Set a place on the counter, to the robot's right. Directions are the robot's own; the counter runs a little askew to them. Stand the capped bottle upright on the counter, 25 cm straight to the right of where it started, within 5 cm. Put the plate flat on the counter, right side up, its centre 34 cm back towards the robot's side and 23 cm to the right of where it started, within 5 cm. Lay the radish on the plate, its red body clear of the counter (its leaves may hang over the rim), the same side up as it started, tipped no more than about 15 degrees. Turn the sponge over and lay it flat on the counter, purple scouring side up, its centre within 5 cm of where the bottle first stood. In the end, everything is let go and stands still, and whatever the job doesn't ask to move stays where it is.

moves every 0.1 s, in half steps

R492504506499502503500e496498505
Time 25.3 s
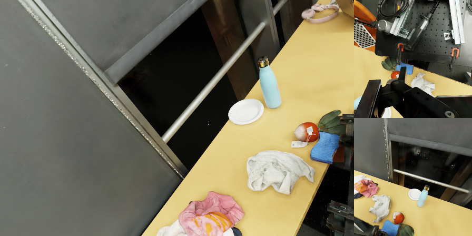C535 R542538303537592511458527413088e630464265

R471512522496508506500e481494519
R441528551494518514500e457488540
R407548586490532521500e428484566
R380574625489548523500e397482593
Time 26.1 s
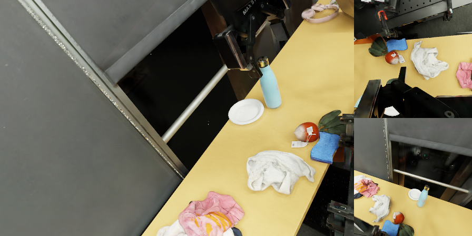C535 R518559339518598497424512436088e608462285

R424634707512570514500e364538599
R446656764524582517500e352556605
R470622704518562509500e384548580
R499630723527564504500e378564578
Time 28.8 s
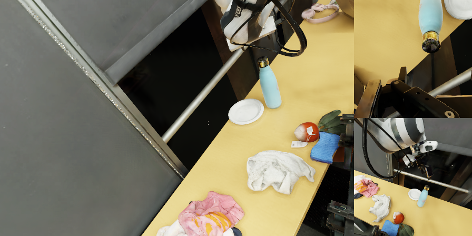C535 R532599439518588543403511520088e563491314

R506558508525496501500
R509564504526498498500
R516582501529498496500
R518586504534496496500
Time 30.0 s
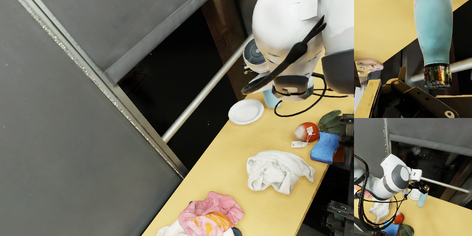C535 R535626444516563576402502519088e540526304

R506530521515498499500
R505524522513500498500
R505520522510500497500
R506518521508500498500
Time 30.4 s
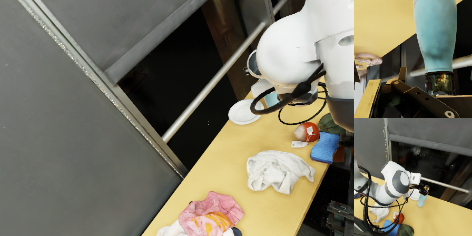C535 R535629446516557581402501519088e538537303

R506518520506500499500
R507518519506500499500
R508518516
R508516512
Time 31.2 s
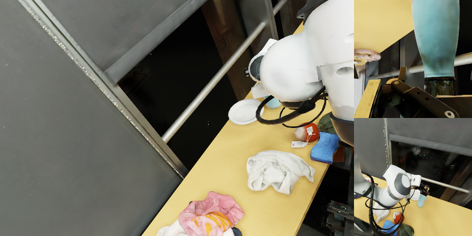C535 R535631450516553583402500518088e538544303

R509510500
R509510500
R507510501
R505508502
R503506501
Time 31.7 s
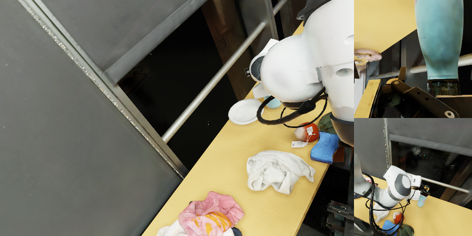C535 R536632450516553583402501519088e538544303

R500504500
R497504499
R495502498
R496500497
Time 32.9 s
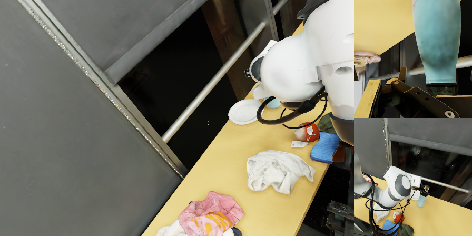C535 R535633449515554583402500518088e538544304

R500496487
R503494487
R503494487
R503494487
R503494487
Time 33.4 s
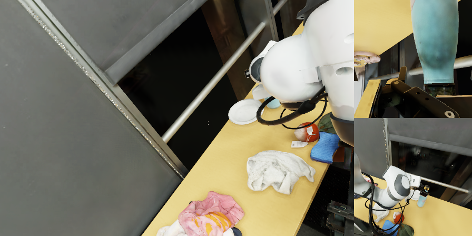C535 R535633449515554583402500518088e538544303

R505496488
R507496492
R507496496
R504496500
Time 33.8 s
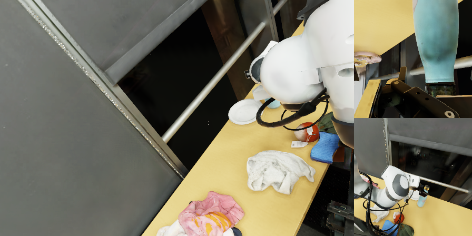C535 R535632447515554583402500518088e538543302

R502498504
R500498504
R500498504
R500498504
R500498504
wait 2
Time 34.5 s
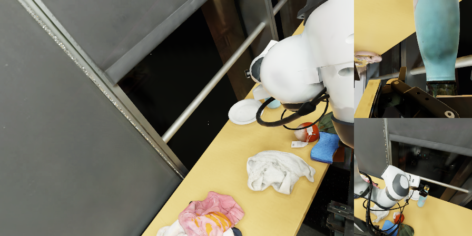C535 R536632447516554583402500518088e538543302

hold
hold
R498502501502500499460
R498502501502500499460
R498500501502500499460
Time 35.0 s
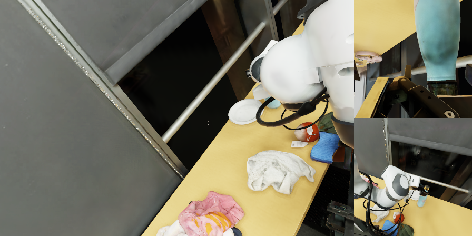C535 R536632447516554583402500519071e538543302

R496500502502500499460
R496500502502500499460
R496502502502500499460
R499502503502500499460
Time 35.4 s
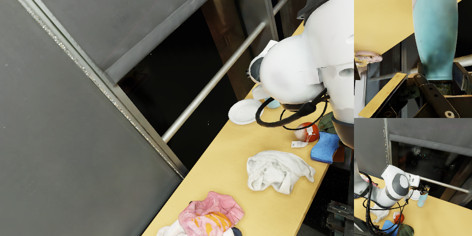C535 R535632447516554583402500519044e538543301

R501502502502498499460
R502482504502498499460
R503460505500498500460
R516452523500500500490
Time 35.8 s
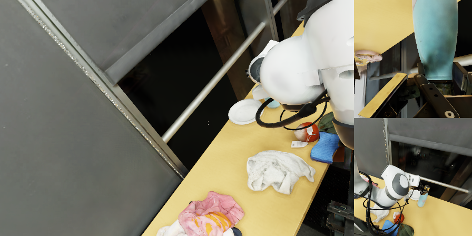C535 R535631448516553583402501519044e538543302

R530446541
R544456560498502501490
R554468575496504502490
R546478573
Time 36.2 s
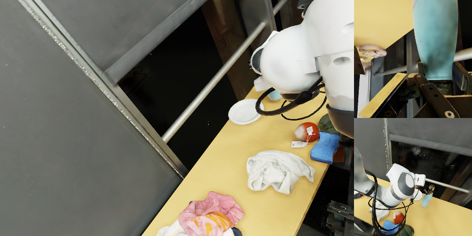C535 R542627455519552583403500522044e539542306

R542482577
R538484579496500500490
R528488569
R529490575496498502490
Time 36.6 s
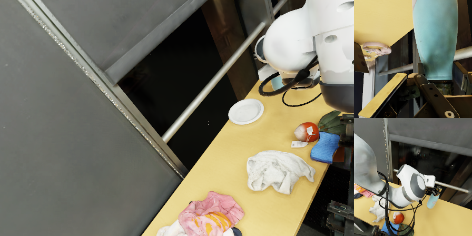C535 R550626465521552583403501525044e543543316

R534492579496500502490
R530492572
R536492578
R537494582496498500490
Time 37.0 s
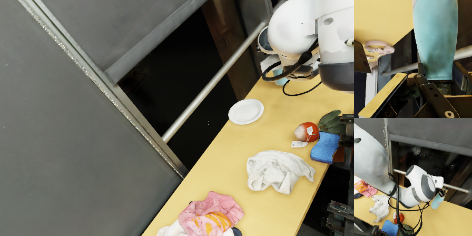C535 R557625475523552582404500527044e549543325

R532494576
R535494581497500499490
R538492586
R530494577
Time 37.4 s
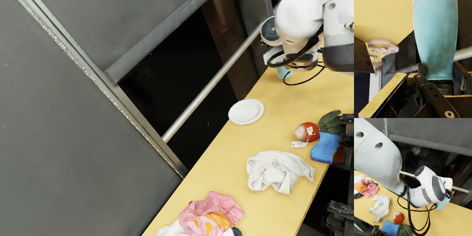C535 R564625484525553581405500530044e555544334

R532496580500498500490
R534496579
R529496575
R523502567500496500490
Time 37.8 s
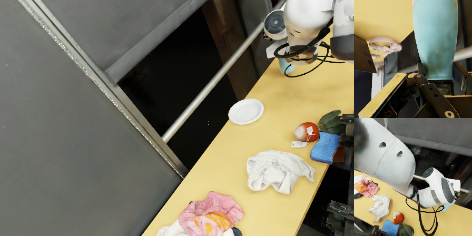C535 R570626494527553580405500532044e563548341

R518508556
R510512546
R502508535
R498510526
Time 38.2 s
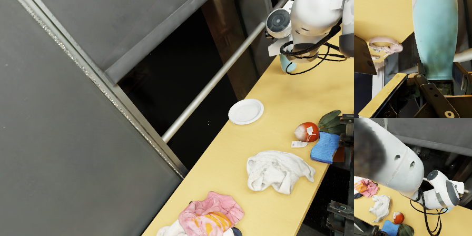C535 R573629498527553580405500532044e568551345

R494508519
R495508516
R496508513
R498508514
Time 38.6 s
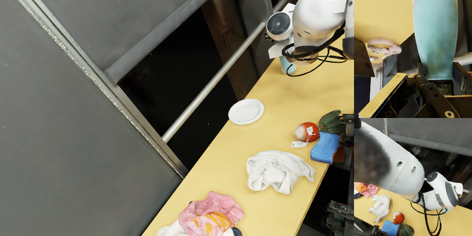C535 R573632499526554580405501531044e570554346

R499508516
R501504515
R502504513e521500514
R503504510e518498513
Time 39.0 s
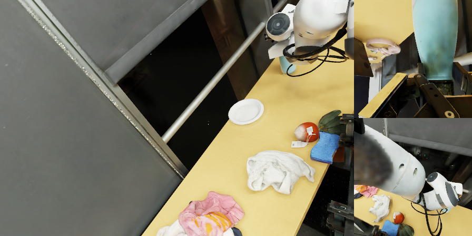C535 R572632500526553581405501530044e571555346

R502504508
R504504507
R503504505
R502504504
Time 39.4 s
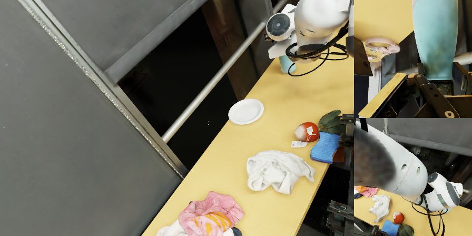C535 R572632501526553581405501530044e572555347

R501504502
R500504500
R499504498
R498504496
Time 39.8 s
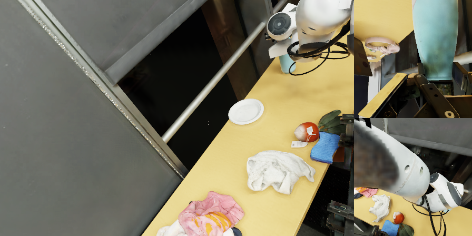C535 R573632501525553581405500530044e573555348

R497504495
R497504495
R497504495
R497504495498502501531
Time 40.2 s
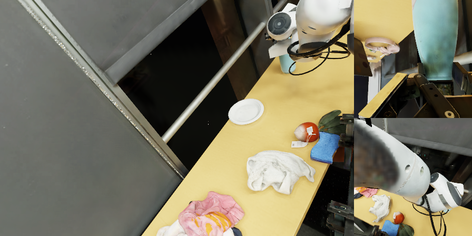C535 R573632501525553581404500530044e573554348

R497504495498502501531
R500504496498502501531
R504498498499502498524
R499468476501502497515
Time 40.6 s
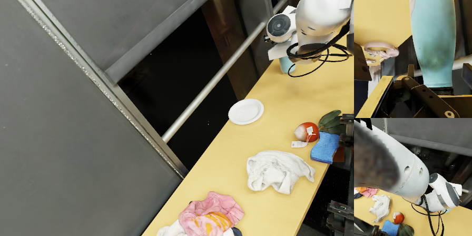C535 R571634500524554580405499530069e573555348

R491448448501502497506
R479430414
R472418388500500496500
R462442387497494486460
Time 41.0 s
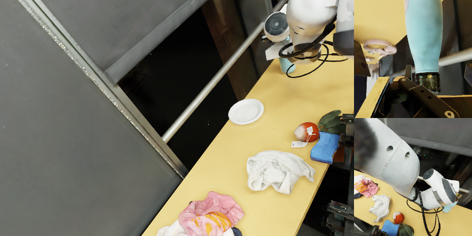C535 R566628492523554581404499528074e563547341

R460470395495488478460
R476486422495488478460
R475502443495484473460
R472508458495478469469
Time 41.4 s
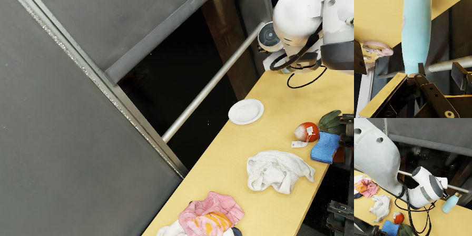C535 R558630479524555580403510522038e553543331

R473504473499478471479
R460510475498474470488
R451516474498470465500
R456512480500474469500
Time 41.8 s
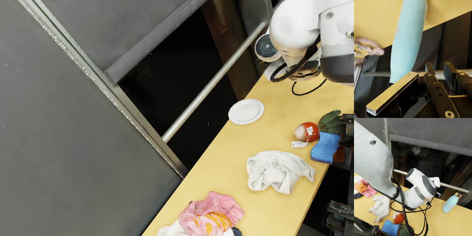C535 R552635474522556580403521512022e551544328

R451514478501472466500
R447516480500470464500
R454510485501474468500
R450512485501472466500
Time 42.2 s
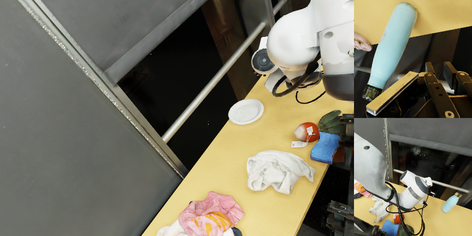C535 R543642467519557580407536497022e548548323

R444516484500470464500
R450510490501474468500
R446514487501474466500
R443518482500472464500
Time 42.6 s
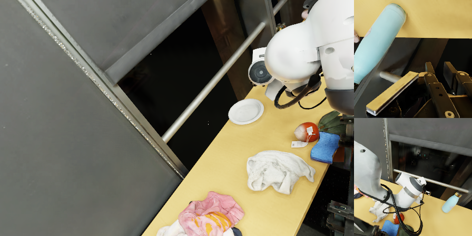C535 R535648461516557581414548483022e546551320

R450514485501476466500
R449520479501474466500
R445524472500474464500
R454520476500476469500e495512487
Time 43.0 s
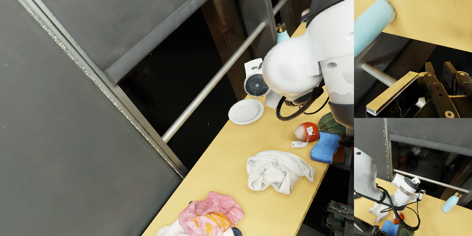C535 R528652456514557581423558472022e545553317

R451522471499476467500e495508487
R451522469499474467500
R456516475500478473500
R454518467498478470500
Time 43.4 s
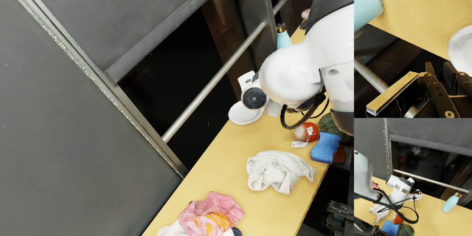C535 R520660447512559580438567460022e543554314

R453520461499476467500
R459518465500478469500
R459518460500476469500
R459520456499474467500
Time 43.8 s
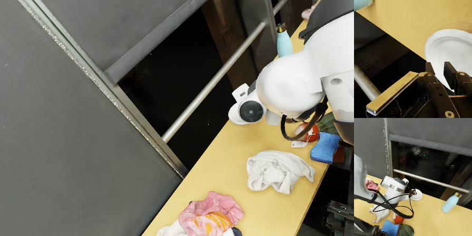C535 R514665440510560579451572452022e542555311

R465518462500476469500e495498487
R464520460499476467500e495498489
R463516463498478470500
R465510466499480471500
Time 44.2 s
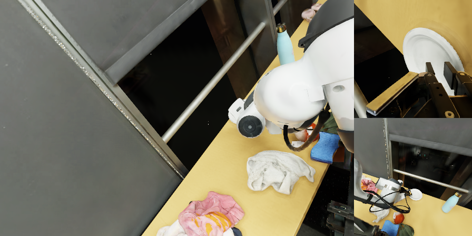C535 R507672429508561579471577443022e541555308

R476498483500486478500
R480494488502488481500
R486494491502488481500
R488494495501490484500
